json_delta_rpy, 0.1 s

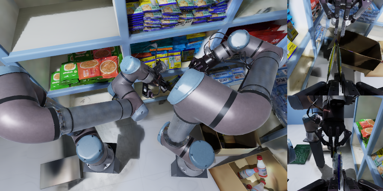R 389 -202 602, -25 73 -64, 95 29 -4, 11. L 341 -106 560, 16 -61 -77, -91 -39 12, 7. Camera -155 -2 1346, 48 3 -87, 5 -100 0

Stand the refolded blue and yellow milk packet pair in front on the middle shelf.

{"right": {"grip": 0.39}, "left": {"position": {"x": 0.0, "y": -1.4, "z": 2.0}, "rotation": {"roll": 0.0, "pitch": -0.2, "yaw": -0.3}, "grip": 0.00}}
